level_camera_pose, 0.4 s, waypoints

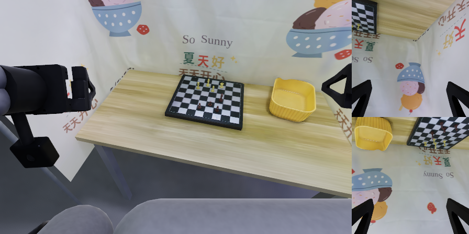R 325 187 262, 2 59 80, -100 -1 3, 89. L -202 199 261, 0 62 78, -100 4 -4, 89. Base. Camera 542, 0 71 70, 100 0 0
R581547315502559580400499503089 L449550315500562578400504496089 B500500500

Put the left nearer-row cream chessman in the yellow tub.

B520498509
